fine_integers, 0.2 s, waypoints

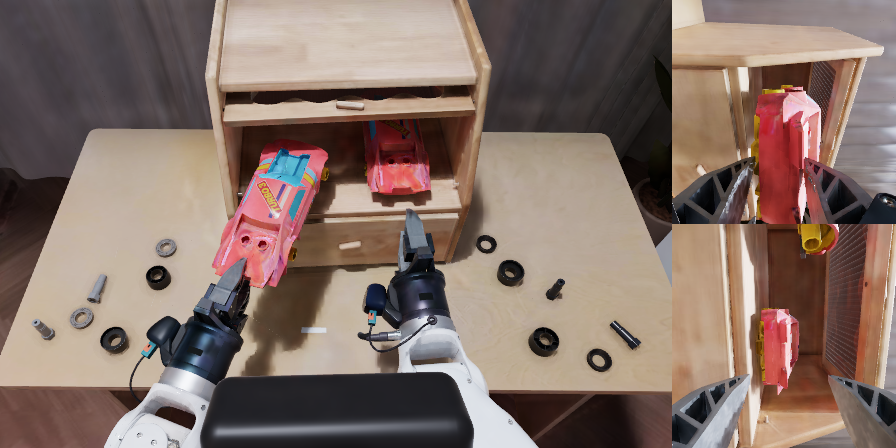R 448 -126 208, 100 7 -1, 1 -1 100, 58. L 370 115 218, 94 -35 7, -6 4 100, 32. Camera -4 2 853, 58 -2 -81, -2 -100 1
44799,-12627,20770,11884,12594,12640,5772,36959,11464,21807,12880,9111,9595,3192

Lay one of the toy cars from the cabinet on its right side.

46013,-12057,20170,11886,12578,12606,5792,33058,15560,21807,13545,7340,8055,0
